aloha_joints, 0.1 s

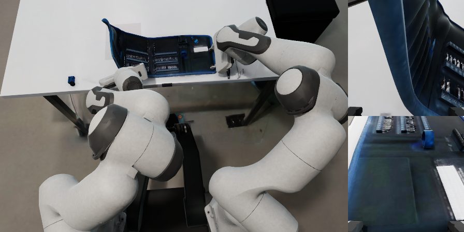R joints -45 52 43 -101 2 140 -59, 659 -266 22, 7 55 -83, 100 -6 5, 77. L joints -71 45 52 -137 -21 194 8, 580 153 69, 64 30 -70, 38 -92 -4, 78. Camera 2 -49 983, 37 -2 -93, -8 -100 -1
[-1.243, 0.785, 0.903, -2.388, -0.372, 3.389, 0.146, 1.00, -0.792, 0.913, 0.748, -1.764, 0.033, 2.443, -1.021, 0.98]

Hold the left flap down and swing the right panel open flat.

[-1.164, 0.875, 0.832, -2.293, -0.383, 3.357, 0.103, 1.00, -0.786, 0.957, 0.727, -1.773, 0.020, 2.485, -1.045, 1.00]
